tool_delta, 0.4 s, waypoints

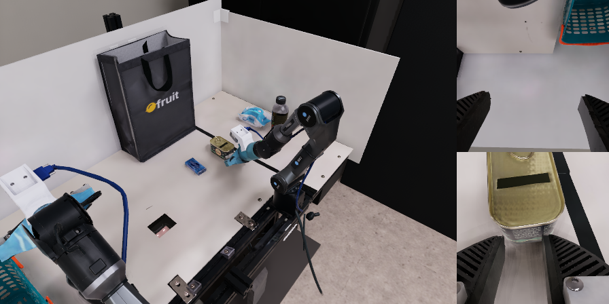R 14 777 857, -48 67 56, 76 0 65, 31. L -349 483 352, -56 65 51, -66 1 -75, 96. Camera 804, 0 66 75, 100 0 0

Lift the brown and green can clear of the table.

R542494537502528499499 L500500500
